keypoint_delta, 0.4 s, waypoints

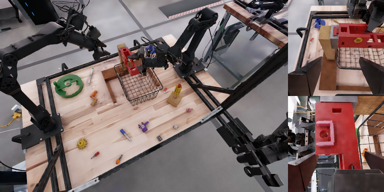R -71 576 547, -99 11 9, 11 99 0, 78. L -199 510 577, 66 68 32, 44 0 -90, 61. Camera 774, 1 87 50, 100 -1 0

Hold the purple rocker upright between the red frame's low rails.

R528463501491565501533546498 L500500500502500496498500504
